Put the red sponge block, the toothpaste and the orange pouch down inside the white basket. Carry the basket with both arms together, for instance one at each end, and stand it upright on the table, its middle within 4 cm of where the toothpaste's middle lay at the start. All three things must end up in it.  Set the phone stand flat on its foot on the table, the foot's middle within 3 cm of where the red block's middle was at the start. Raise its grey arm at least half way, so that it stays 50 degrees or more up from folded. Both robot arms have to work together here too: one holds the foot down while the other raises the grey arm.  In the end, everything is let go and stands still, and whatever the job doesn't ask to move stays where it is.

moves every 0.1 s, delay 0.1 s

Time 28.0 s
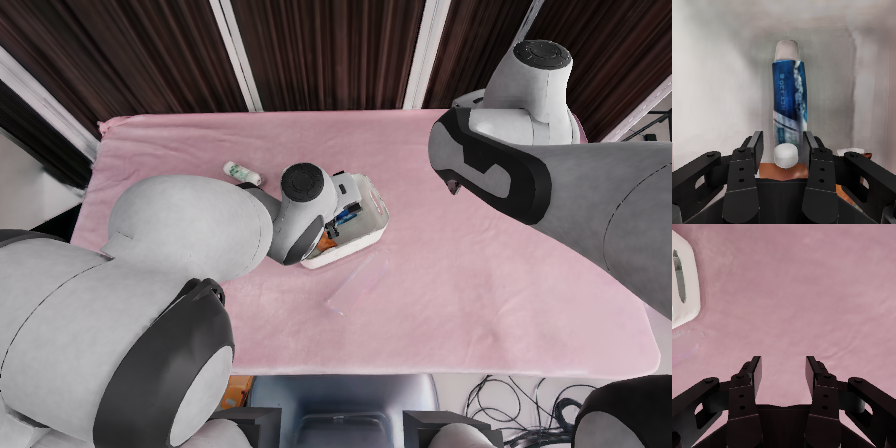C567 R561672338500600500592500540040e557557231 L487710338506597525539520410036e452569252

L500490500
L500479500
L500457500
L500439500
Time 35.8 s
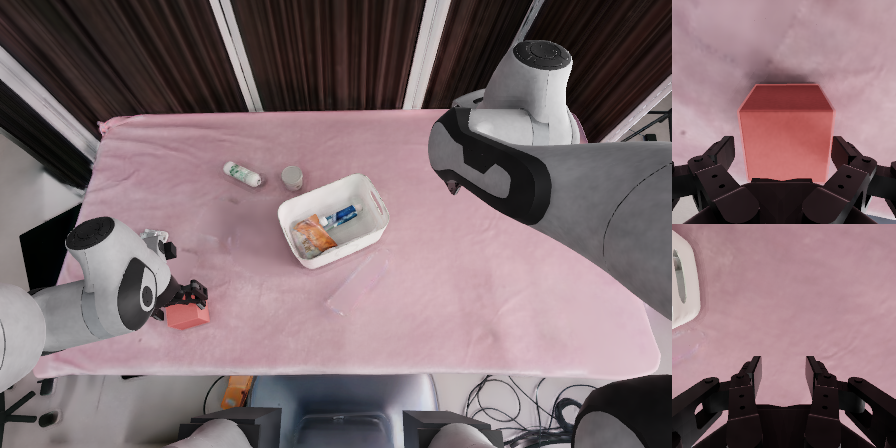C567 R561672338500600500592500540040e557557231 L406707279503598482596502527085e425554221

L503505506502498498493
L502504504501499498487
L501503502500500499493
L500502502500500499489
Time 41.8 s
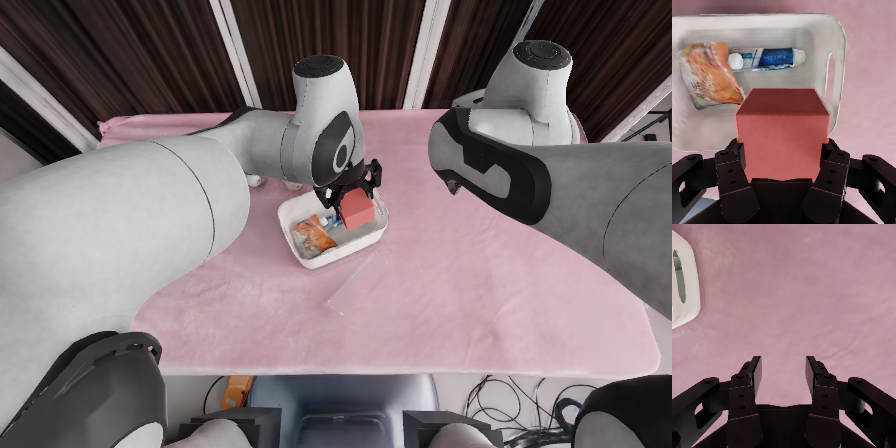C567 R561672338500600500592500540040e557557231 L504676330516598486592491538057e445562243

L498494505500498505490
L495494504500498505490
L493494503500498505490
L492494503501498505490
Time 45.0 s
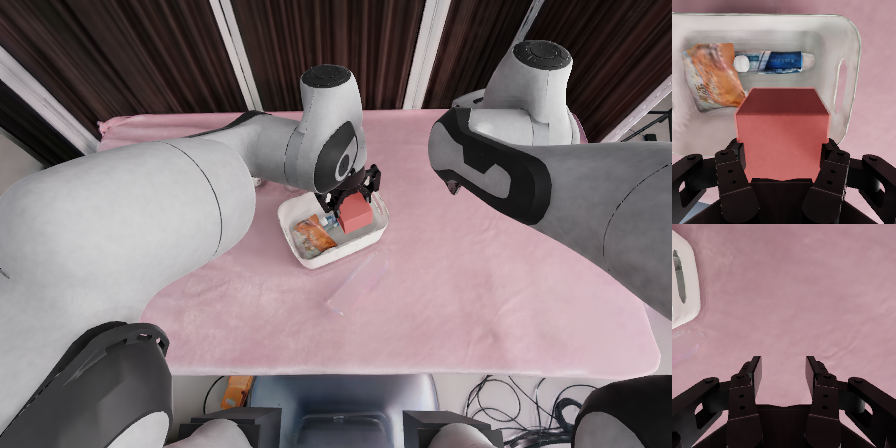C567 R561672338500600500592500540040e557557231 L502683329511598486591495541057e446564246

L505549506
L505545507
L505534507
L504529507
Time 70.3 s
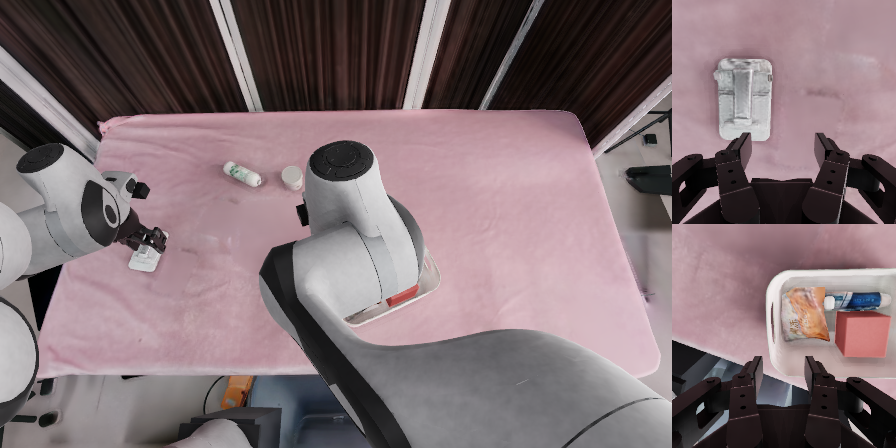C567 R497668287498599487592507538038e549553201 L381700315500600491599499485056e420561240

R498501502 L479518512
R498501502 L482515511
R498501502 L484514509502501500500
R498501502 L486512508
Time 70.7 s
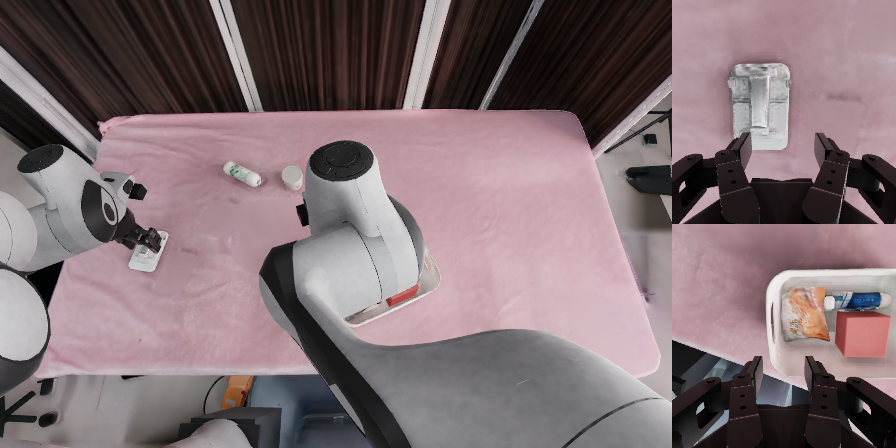C567 R497668287498599487592507538038e549553201 L377704317499600491598500482056e418563245

R498501502 L487511508
R498501502 L488511508
R498501501 L489511508503500499500
L491510508503500499500
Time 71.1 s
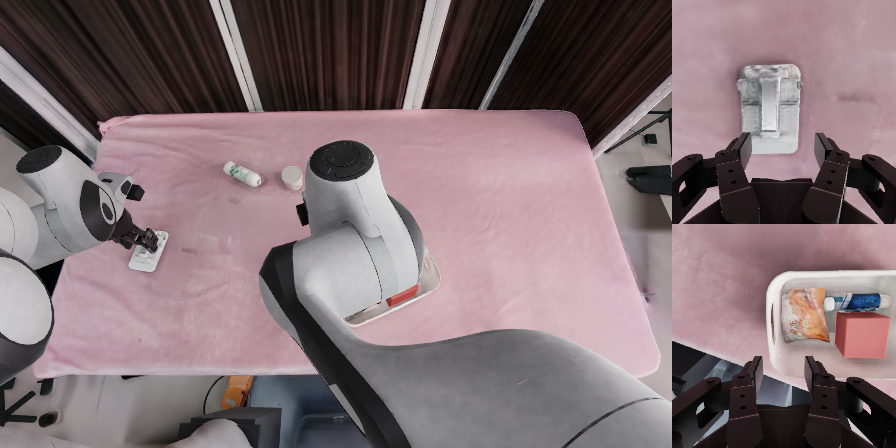C567 R496668287498599488592507538038e549553201 L374706318498600490598500481056e417565247

L493509507503499499500
L496507506503498499500
L497506506503498499500
L498505506503498499500
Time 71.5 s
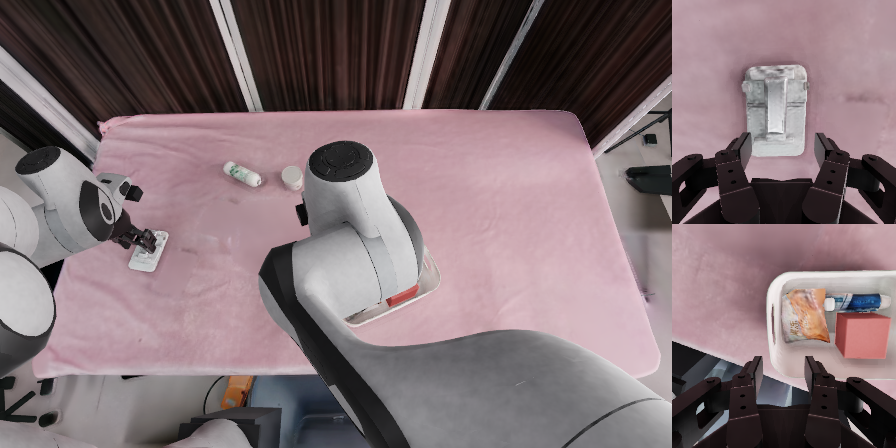C567 R496668287498599488592507538038e549553201 L373707318498600491598500480056e417565248

L498505506503498499500
L498505504
L498504503
L498502501
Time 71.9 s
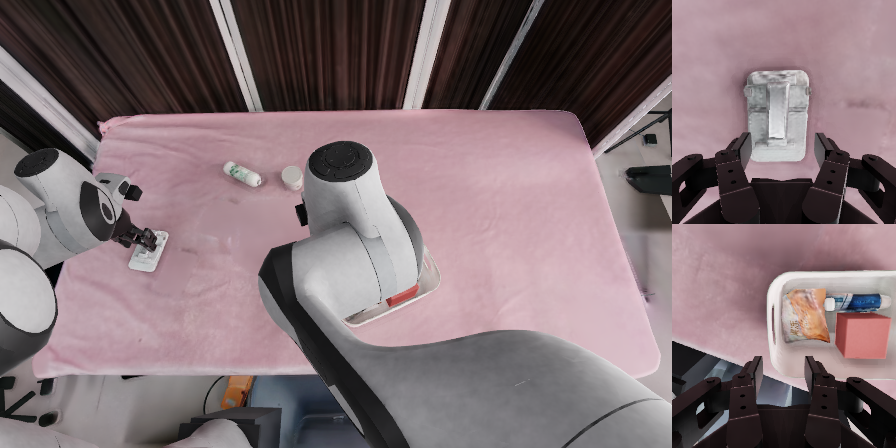C567 R496668287498599488592507538038e549553201 L373707319499600493598500481056e416566249

L499500501
hold
hold
hold
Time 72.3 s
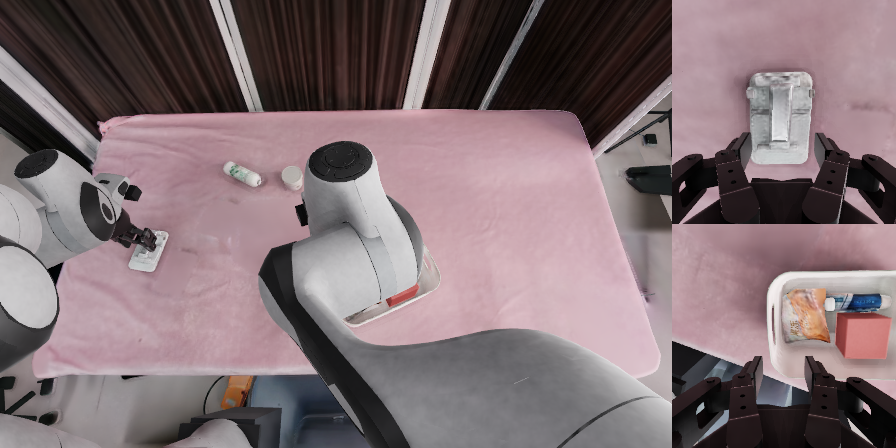C567 R496668287498599488592507538038e549553201 L372708320499600493598500482056e416566250

hold
hold
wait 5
L500503499500501500486
L500507500500501500486
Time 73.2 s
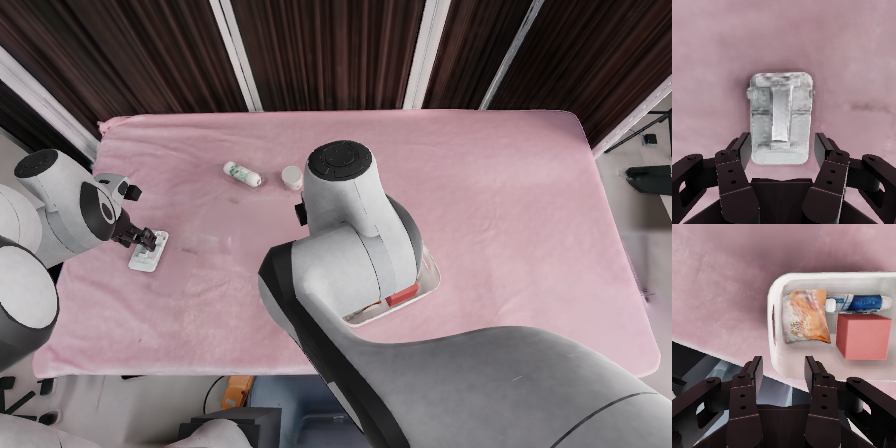C567 R496668287498599488592507538038e549553201 L372708320499600493598500481056e416566250

L499507500500501500486
L499510500
L498512500
L497514501500501500500
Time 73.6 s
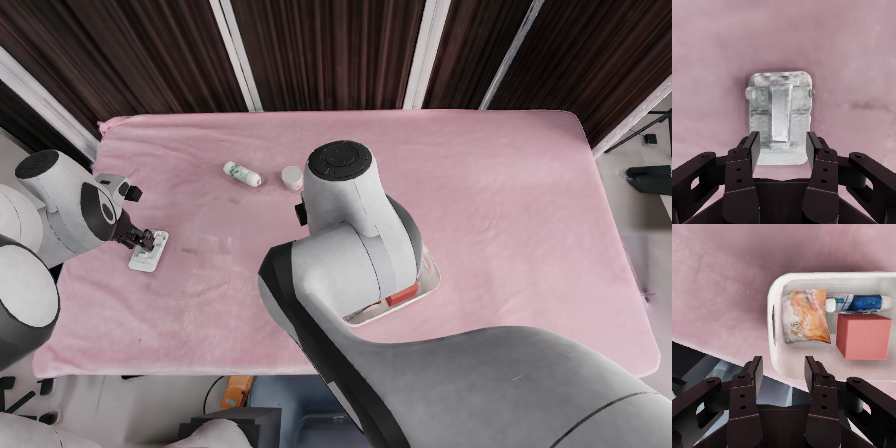C567 R496668287498599488592507538038e549553201 L372709319499600493598500480042e416567250

L497514501
L496513502
L496513503500501501500
L496510504
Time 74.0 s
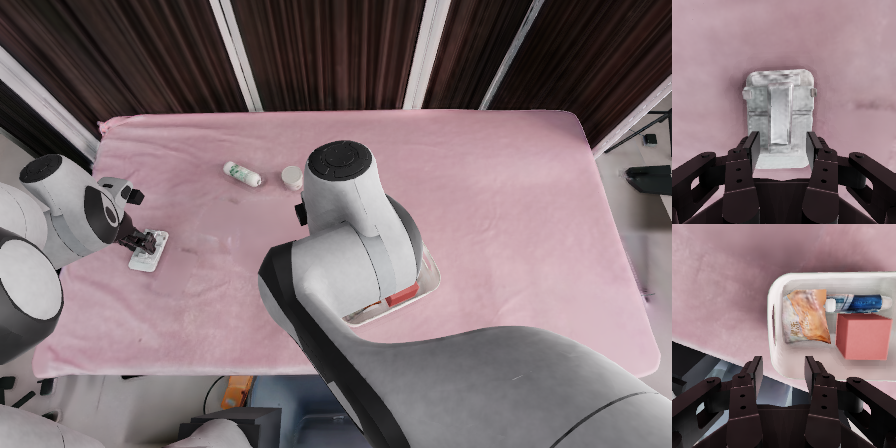C567 R496668287498599488592507538038e549553201 L372712319499600493598499480042e415568252

L497508504
L497506504
L498504504
L498504503
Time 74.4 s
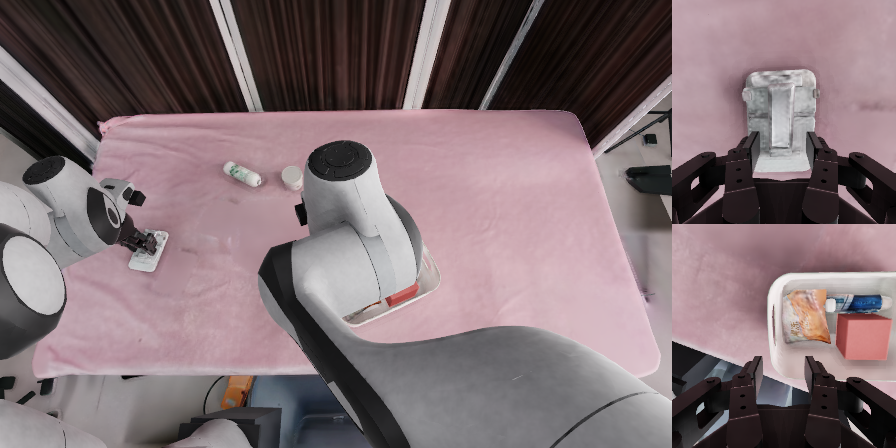C567 R496668287498599488592507538038e549553201 L371713319499600493598500479042e415569253

L498504503
L498504503
L498503502
L498502501
hold
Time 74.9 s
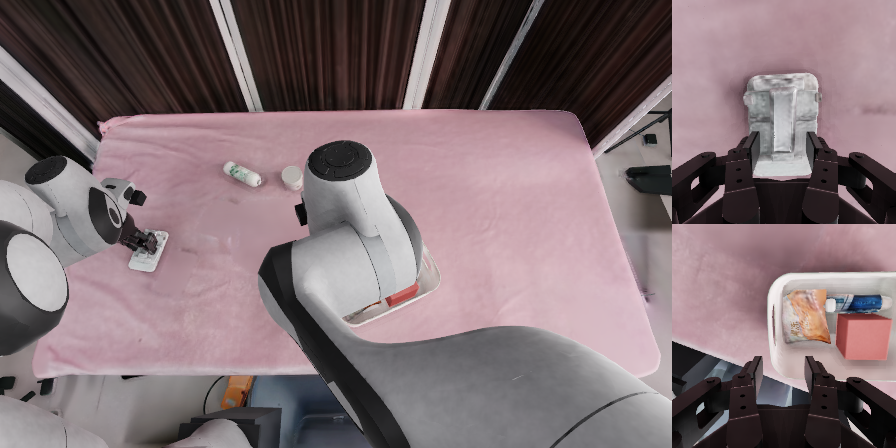C567 R496668287498599488592507538038e549553201 L371714320498600493598500479042e415569253

hold
hold
hold
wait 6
L500499499500501500460
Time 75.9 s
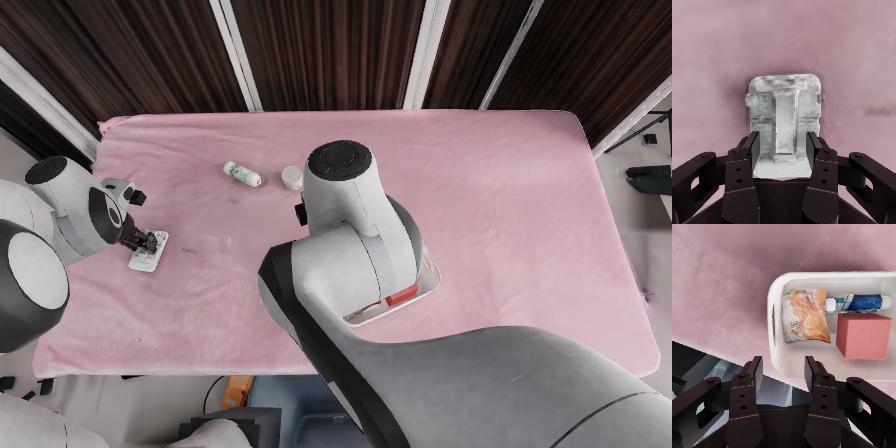C567 R496668287498599487592507538038e549553201 L371714320498600493598500479042e415569254

L500499499500501500460
L500499499500500500460
L500499499500500500473
L501499499500500500478
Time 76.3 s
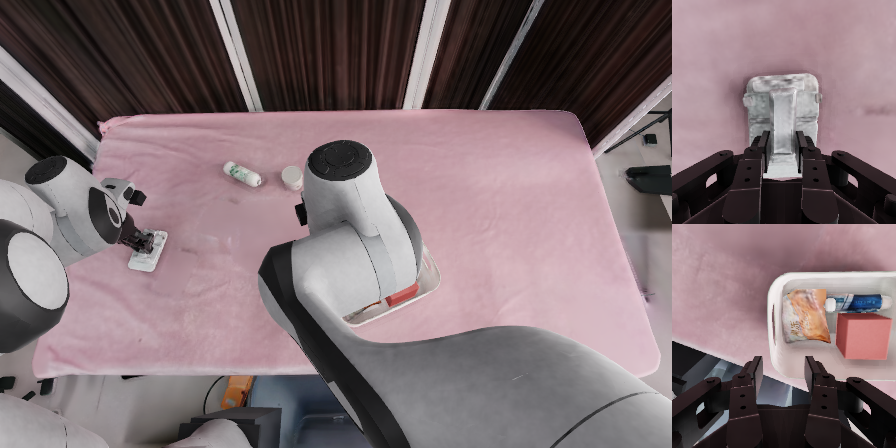C567 R496668287498599487592507538038e549553201 L371714320498600493598500479022e415569254

L501499499500500500478
L501499499500500500478
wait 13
L500494499
L500489499
L504484496500496500490
L508480491500493500490
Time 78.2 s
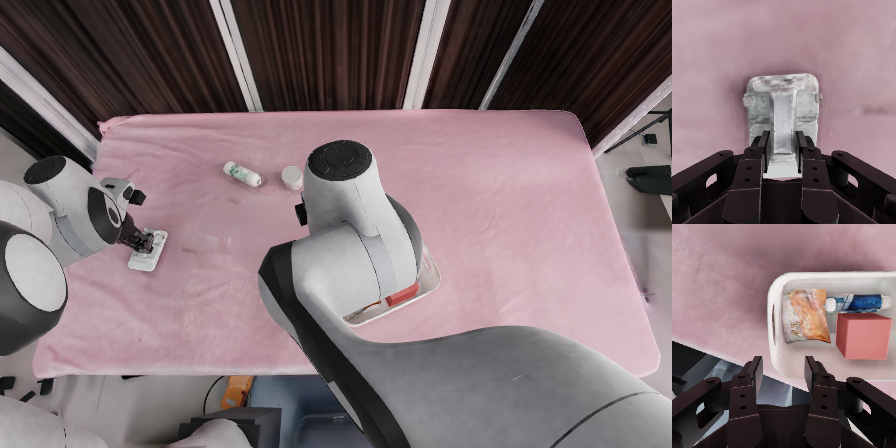C567 R496668287498599487592507538038e549553201 L371713320498600493598500479022e415569253

L515484482500485500490
L522489475500479500490
L527494470499475500490
L529497469500473500490
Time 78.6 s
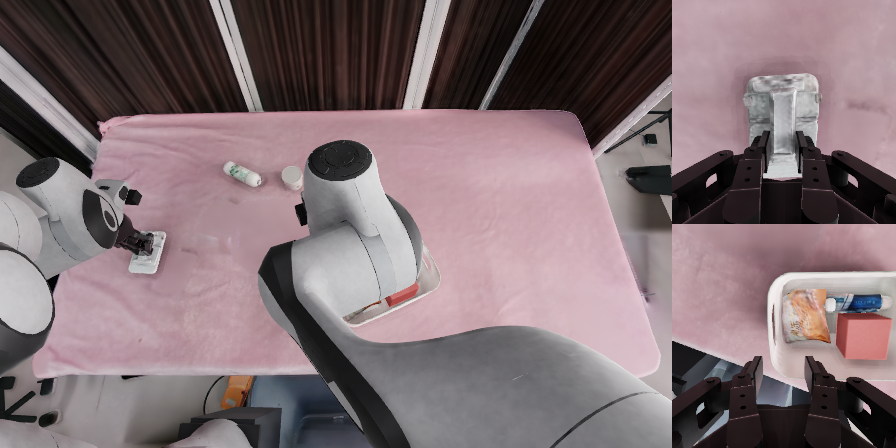C567 R496668287498599487592507538038e549553201 L375709316500600494600500492022e416565248

R489502498500500503462 L529498471501472501490
R478504497499500505462 L529498473501472501490
R464507495498501508463 L526498476501474501490
R453510495498501510479 L523497480501477500490
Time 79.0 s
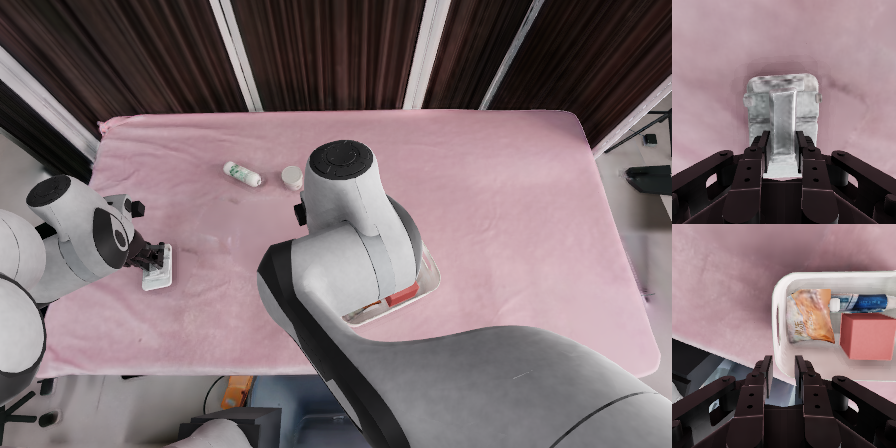C567 R494668287495599486592510538013e549553202 L383709306501600493598500518022e419562242

R446513495498501511495 L520497483502479500490
R444514495497500511500 L519496484502479500490
R444515496497501511500 L519497485502479500490
R444514496497501511500 L519497485502479500490
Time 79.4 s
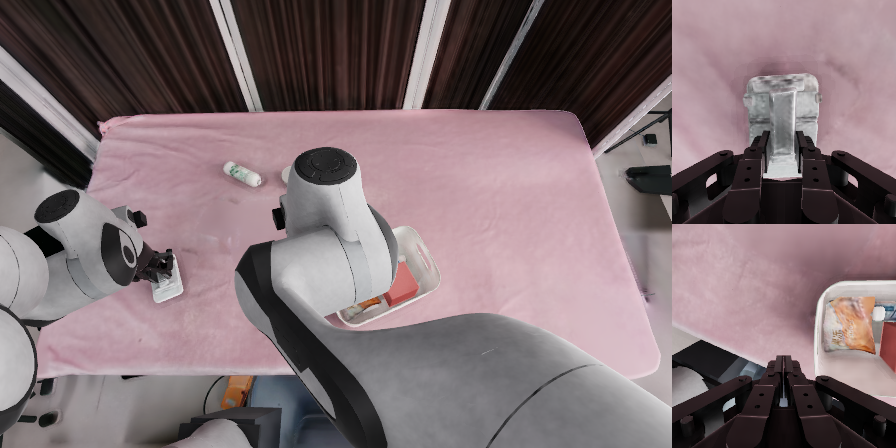C567 R480670284485597483591521536001e547553206 L389709300502600493593501537022e421559237

R459512499498501508499 L514497491502485500490
R460511498498501508499 L514497491502485500490
R457511498499501509499 L515497490502483500490
R451511497499501510499 L517497488501481500490
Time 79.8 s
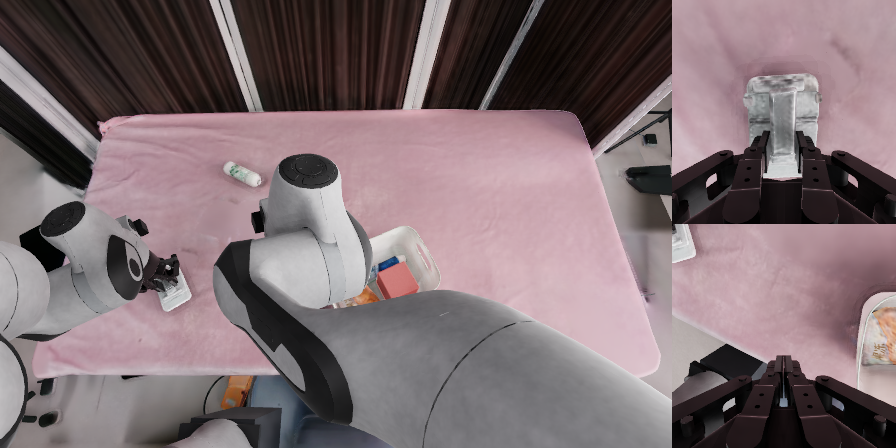C567 R468673283476595480589530534001e545554213 L393709295503600494586501550022e422558234

R461510497499501507499 L514497492501485500490
R459512496498501508499 L514496491501485500490
R456513497498501509499 L514496490502484500490
R450514497498501511499 L516497488502482500490
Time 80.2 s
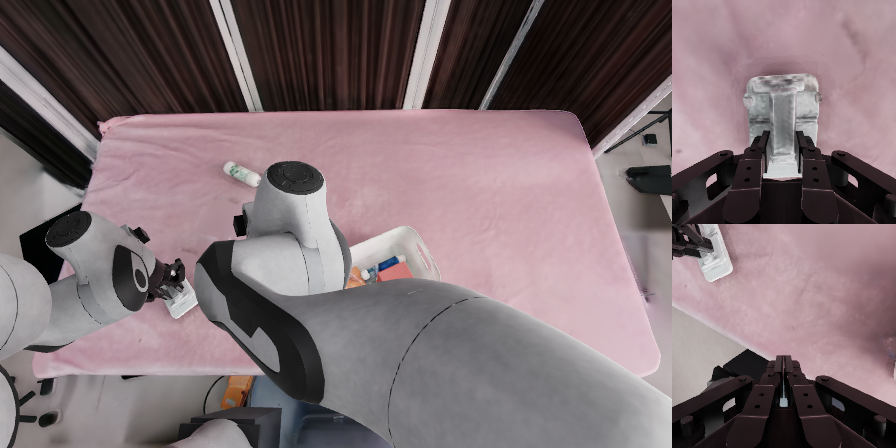C567 R456675281467591477586539533001e542555219 L398710291504600494577501564022e423556230

R461512498499501508499 L512497491502486500490
R461517497499501508499 L513496491501486500490
R460521496498502509499 L513496492501485500490
R456524495498502511499 L515496491501483500490
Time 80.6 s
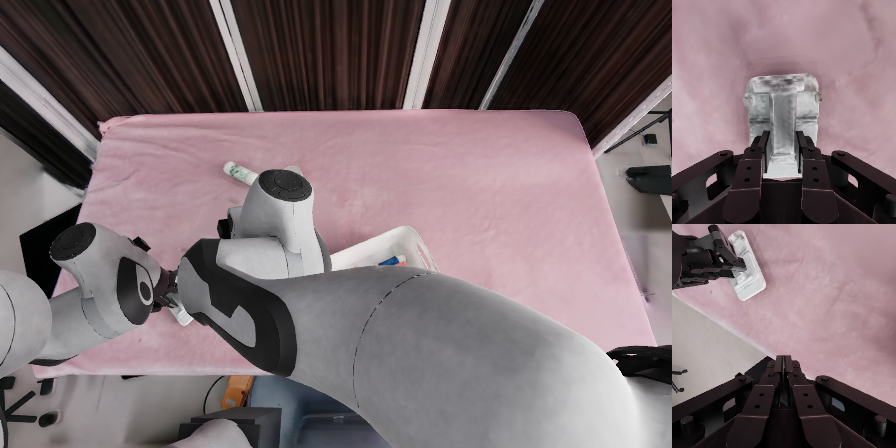C567 R445678279458587475582548531001e538558226 L402710286505600494568501573022e424555226

R456532494497502511499 L516497490501483500490
R457537495497502511499 L517497489501483500490
R464535496498502509499 L515497491501485500490
R468539497498502509499 L513500495502488500490
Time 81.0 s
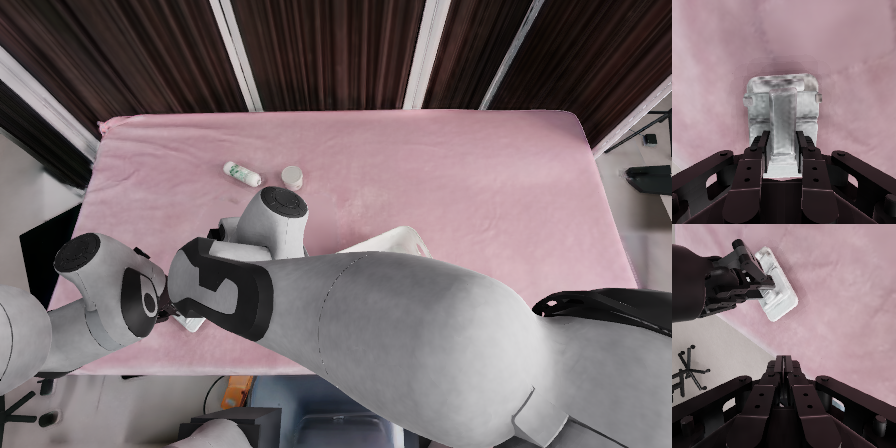C567 R435685277449582472577557528001e534561233 L405710282506600494557501582022e424555223

R470541497498502509499 L510502498502490500490
R475537498498501508499 L509503501502492500490
R478537498498501508499 L507505503501494500490
R480534499498502507499 L506505505501495500490
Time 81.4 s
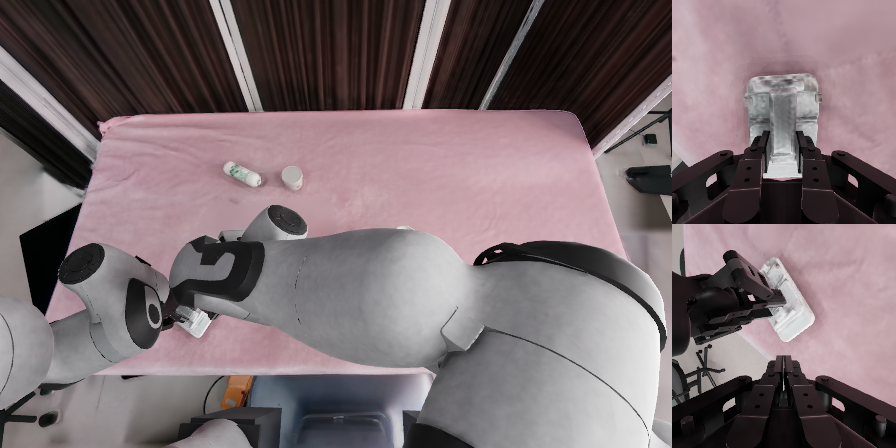C567 R428695275442576470571565526001e529568244 L407711279506600496552501585022e424554222

R482531500499502507499 L505506506501495500490
R486524501500502505499 L504506507501495500490
R488520501500502504499 L504507507500496500490
R489517500500502503499 L503507507500497500490
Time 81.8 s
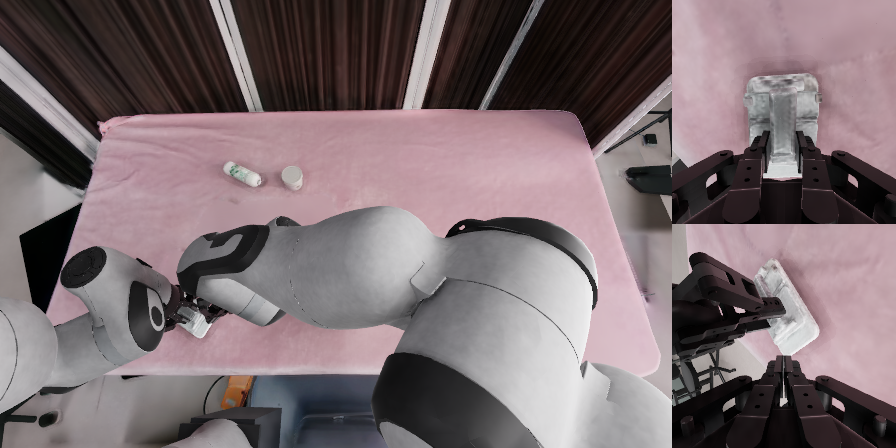C567 R423703274437570468567571523001e526574252 L408711279506600496551500586022e425554222

R490515500 L502507507500497500490
R492514499501501502499 L501508507
R493513499 L501508506
R494513499500502502499 L501508506
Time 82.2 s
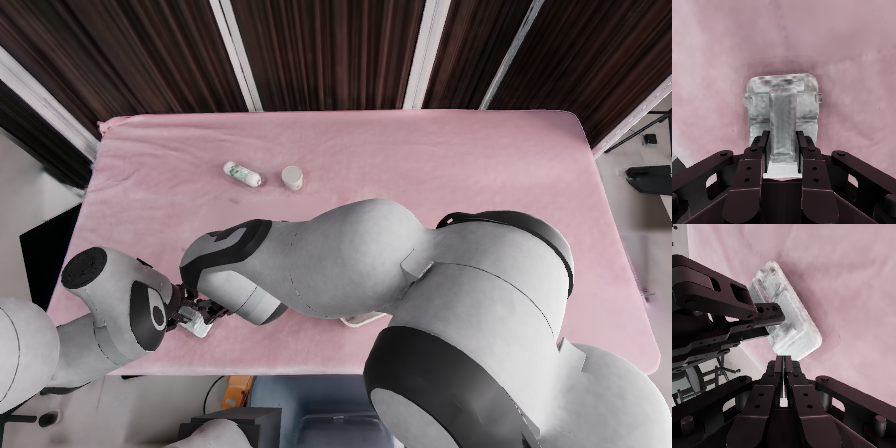C567 R421707274434568468564573523001e525578256 L409711279506600497549499587022e425554222

R494513499 L500508506
R494513499 L500508505
R496511499 L498506505
R496508499 L497503505
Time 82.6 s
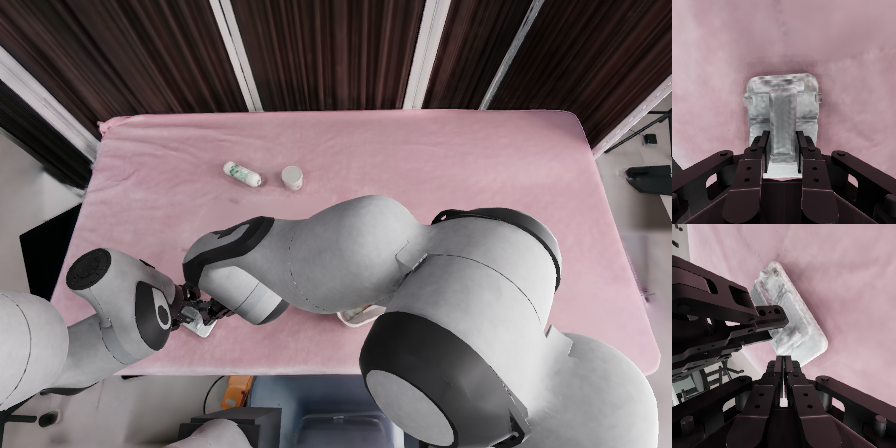C567 R420709274433567467563574521001e525580258 L410713279506600497548500588022e425555224

R497506499 L497500506
R498505499 L497499504
R499504499 L499498502
R499505499 L500498499
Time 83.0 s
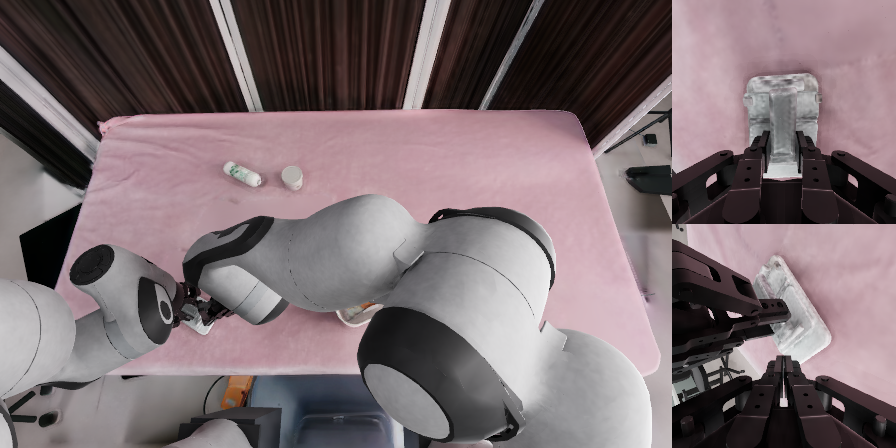C567 R419710274433566467563574521001e524581259 L409713281506600497548500588022e425555227

R500504499 L500498498
R500504499 L501498498
R501502500 L501498498
L501498498
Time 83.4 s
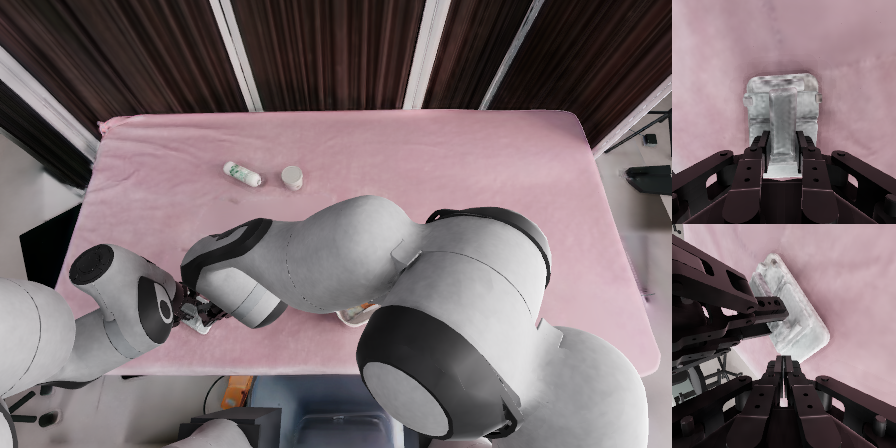C567 R419711274433567469564574521001e524582259 L409713281506600497548500588022e425555227

L501498498
L501498498
L501498499
L501498499
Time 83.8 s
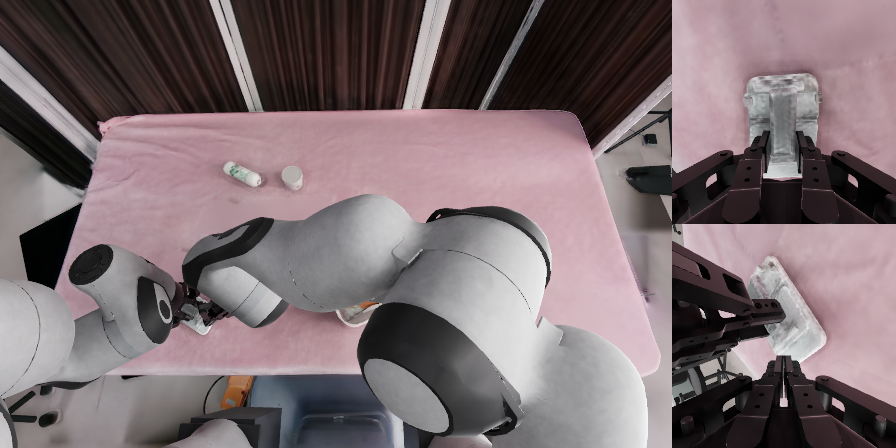C567 R419711274433567469564574521001e524582259 L409713281506600496548500588022e425555227

L501498500
L501498500
R499503499500498501499
R498506498 L501499500
R498508498500497501499
R498510498 L501501499
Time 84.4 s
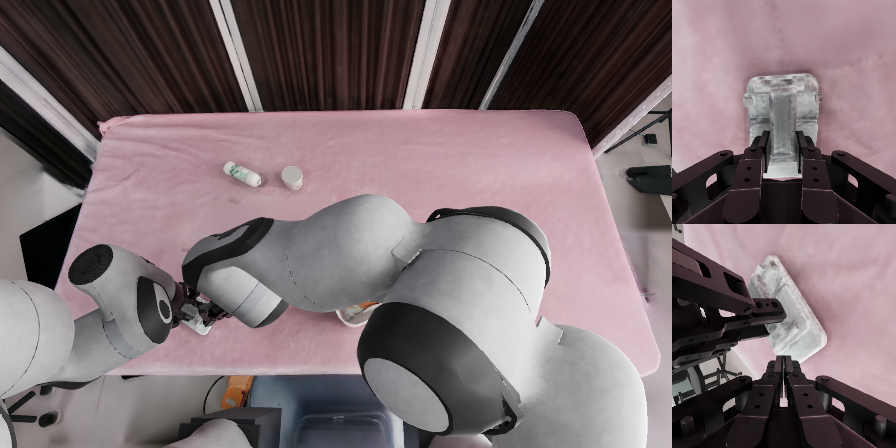C567 R419711274433567469564574522001e524582260 L409713281506600496548500588022e425555227

R498509499
R498508499 L501502499
R499507500 L501502499
R499507500 L501502499
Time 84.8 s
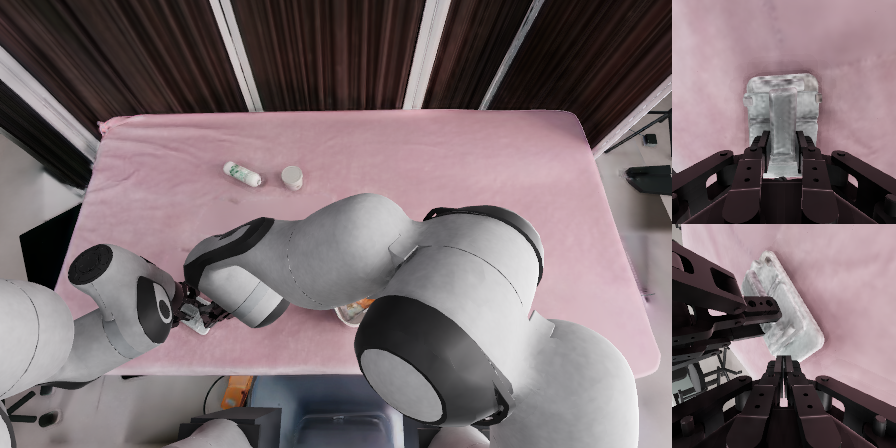C567 R419713273433567468563574523001e524584261 L409713281506600497549500587022e425555227

R500506501 L501502499
R500507501 L501502499
R501507501 L501502499
R501507502 L500502499
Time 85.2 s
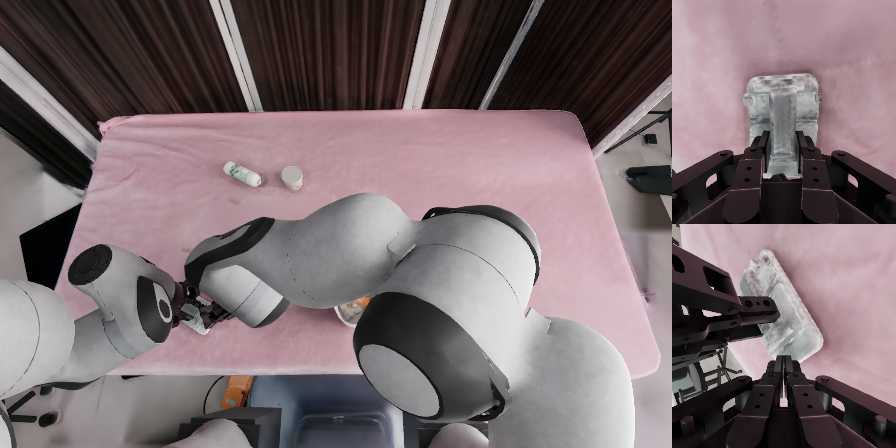C567 R419714273433566467562575523001e524585262 L409713281506600497548500588022e425555227

R502507502 L500502499
R502507503 L500502499
R502507502
R502506502
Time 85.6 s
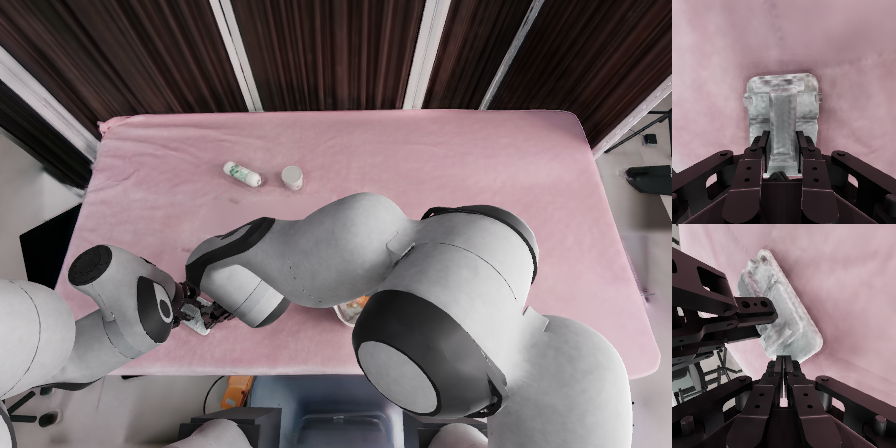C567 R419715273433566467562575523001e524585262 L409713281507600497548500588022e425555227

R502506502
R502506502
R502506502
R502506502
R502506502
R502506502
R502506502
R502506502
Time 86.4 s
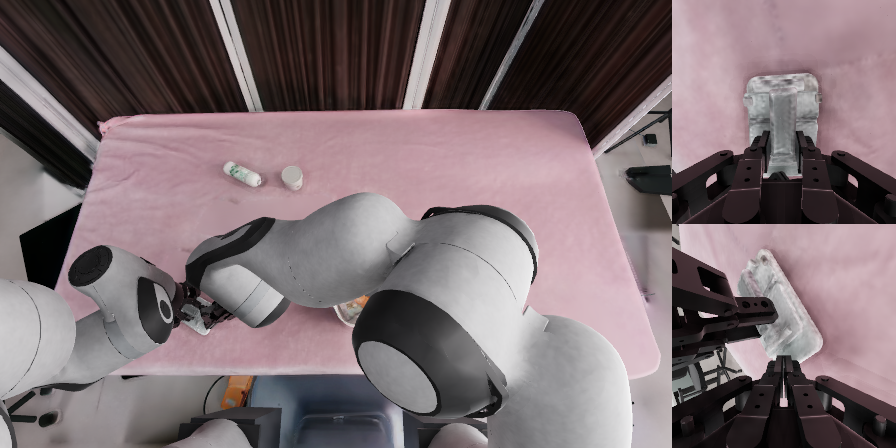C567 R419715273433566467562575523001e524585262 L409714281506600497548500588022e425555227

R502506502
R502506502
R502506502
R502506502
R502506502
R502506502
R502506502
R502506502 L498498500498500496490
R502506502 L496495501496500493490
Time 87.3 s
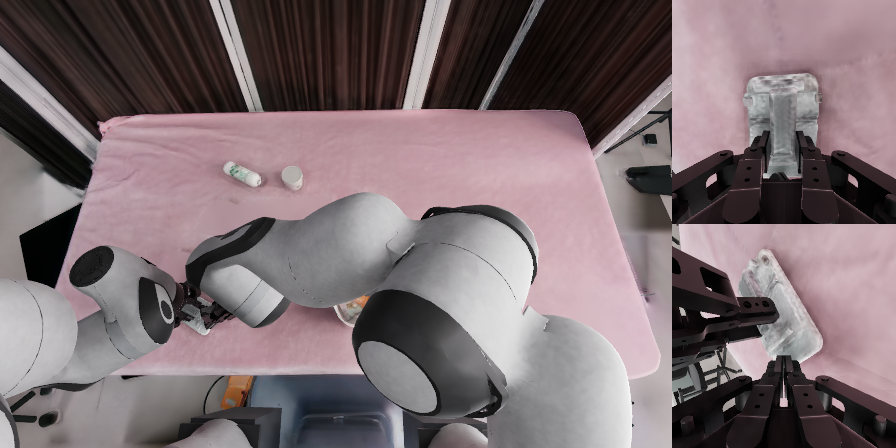C567 R419715273433566467562575523001e524585262 L409714281506600497548500588022e425555227

R502506502 L496492502494500490490
R502506502 L495490502493500488490
R502506502 L495489502492500485490
R502506502 L494489502492500484490
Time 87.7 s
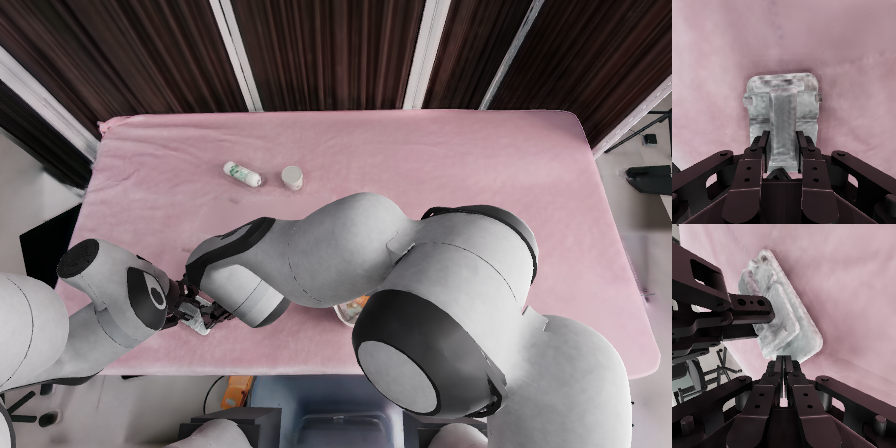C567 R419715273433566467562575523001e524585262 L409712281514599493548499588022e425556227

R502506502 L493489503491500482490
R502506502 L493489503491500481490
R502506502 L492489504490501479490
R502506502 L491489504489501477490
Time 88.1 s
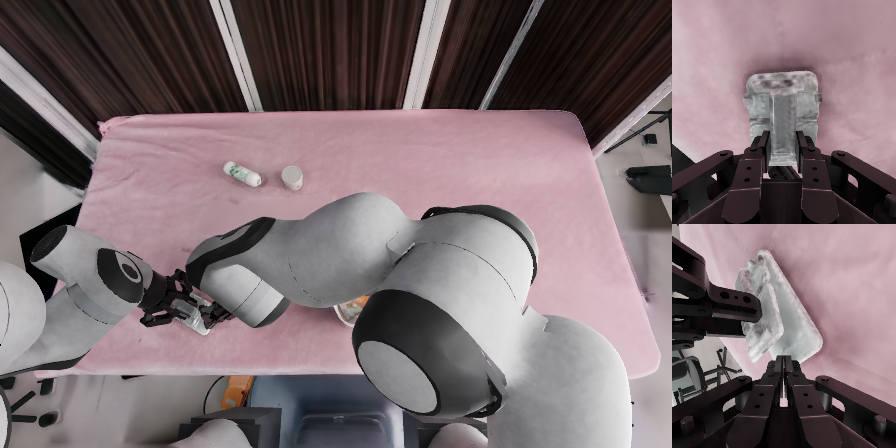C567 R419715273433566467562575523001e524585262 L408710281531594485547498588022e423557230

R502506502 L490489505488501475490
R502506502 L489489505488501474490
R502506502 L489490506487501474490
R502506502 L488490506487501473490
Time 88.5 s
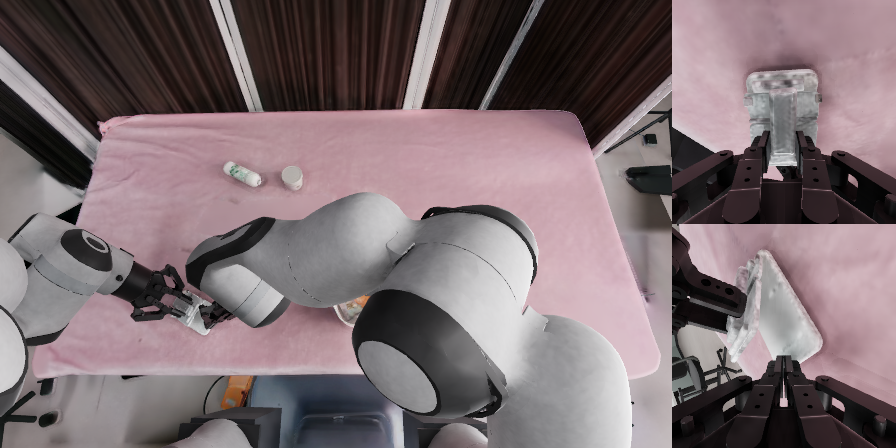C567 R419715273433566467562575523001e524585262 L406707282551583476547497588022e419561239

R502506502 L488491506487500474490
R502506502 L487491506488500474490
R502506502 L487492506488500475490
R502506502 L487492506489500476490
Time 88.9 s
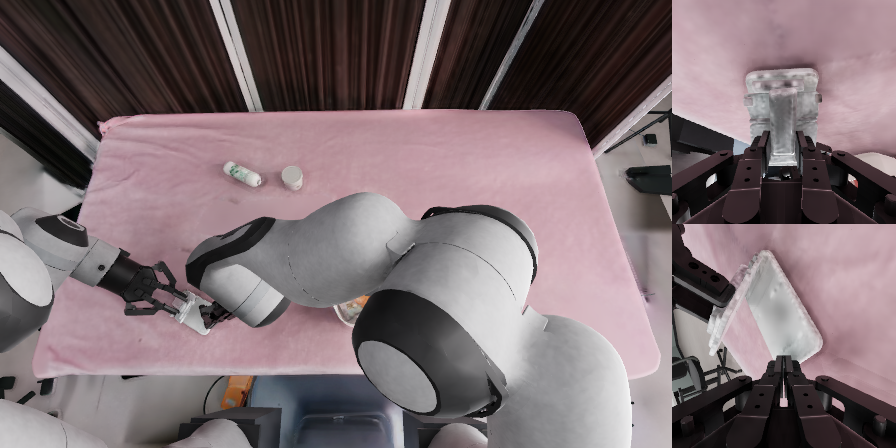C567 R419715273433566467562575523001e524586262 L403705283571562466546496589022e411571254

R502506502 L488494505490500478490
R502506502 L489495505491500480490
R502506502 L489497505492500482490
R502506502 L489497504493500483490
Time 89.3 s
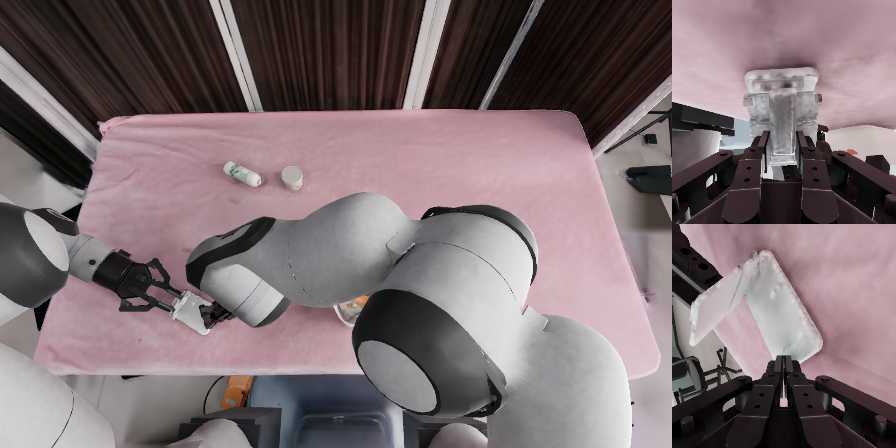C567 R419715273433566467562575523001e524586262 L401704284581544461545495589022e404581262

R502506502 L490499504493500484490
R502505502 L490500504494500486490
R502505502 L492500503496500490490
R502506502 L493500502497500493490
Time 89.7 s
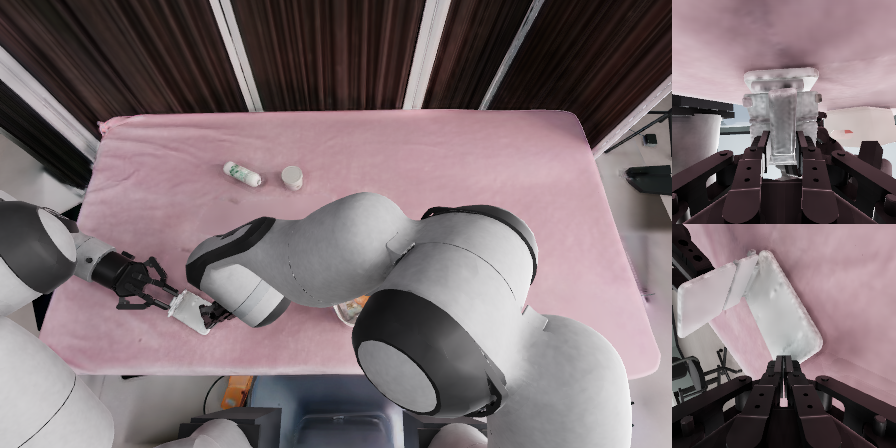C567 R419715273433566467562575523001e524586262 L400704285586531459545495589022e399588266

R502505502 L494501502499500496490
R502505502 L495501501
R502505502 L495501501
R502505502 L495501501
